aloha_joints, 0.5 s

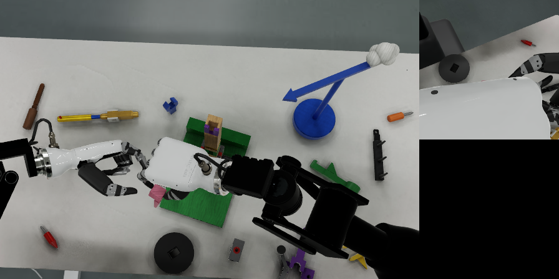R joints 65 -5 37 89 -114 39 5, 331 110 178, -43 40 -81, 47 86 18, 24, tips -42 130 183, -42 175 195, -48 131 147, -67 136 137, -87 143 129. L joints -32 41 -54 -73 69 -46 -17, 348 147 162, -49 -85 -18, 87 -46 -19, 29, tips 18 110 196, 16 173 200, 28 130 154, 49 134 148, 71 139 144. Camera 195 9 956, 30 2 -96, 6 -100 0
[-0.558, 0.719, -0.940, -1.270, 1.201, -0.803, -0.301, 0.29, 0.018, 0.110, 0.196, 0.016, 0.173, 0.200, 0.028, 0.130, 0.154, 0.049, 0.134, 0.148, 0.071, 0.139, 0.144, 1.135, -0.085, 0.649, 1.561, -1.985, 0.685, 0.080, 0.25, -0.042, 0.130, 0.183, -0.042, 0.175, 0.195, -0.048, 0.131, 0.147, -0.067, 0.136, 0.137, -0.087, 0.143, 0.129]

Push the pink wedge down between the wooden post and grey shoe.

[-0.581, 0.735, -0.895, -1.267, 1.184, -0.785, -0.312, 0.36, 0.018, 0.110, 0.196, 0.016, 0.173, 0.199, 0.028, 0.130, 0.154, 0.049, 0.134, 0.148, 0.071, 0.139, 0.144, 1.336, -0.019, 0.546, 1.394, -1.841, 0.782, 0.057, 0.00, -0.042, 0.130, 0.183, -0.042, 0.175, 0.195, -0.048, 0.131, 0.147, -0.067, 0.136, 0.137, -0.087, 0.143, 0.129]
